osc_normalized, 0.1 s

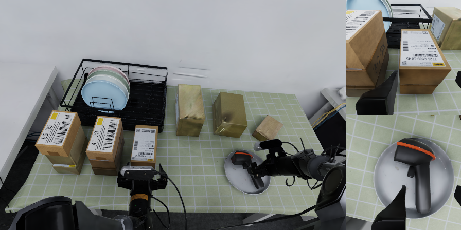R 260 -427 79, 34 6 -94, 14 -99 -1, 82. L 283 -3 105, 90 -11 -42, -13 -99 -1, 99. Camera 0 4 765, 60 -16 -79, -12 -99 11

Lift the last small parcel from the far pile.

[0.060, -0.046, 0.029, 0.006, 0.004, -0.077, -0.99, -0.017, 0.002, 0.043, 0.000, 0.000, 0.000, -1.00]
